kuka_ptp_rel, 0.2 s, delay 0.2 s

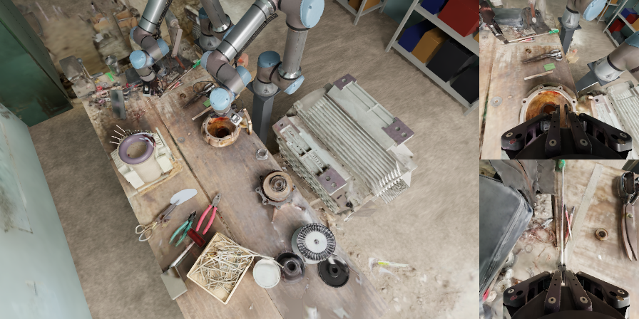R joints 92 -68 112 -126 -91 -7, 501 -103 21, -13 -2 -99, -17 99 0, 3. L joints 94 -89 111 -94 -106 -61, 380 335 172, -29 -29 -91, -90 40 16, 12. Camera 883 993 1314, -31 -33 -89, -74 67 1

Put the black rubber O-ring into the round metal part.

R: PTP_REL {A1 -0.01, A2 0.06, A3 -0.12, A4 0.17, A5 -0.01, A6 0.01}
R: GRIP(1.8)
L: GRIP(12.1)
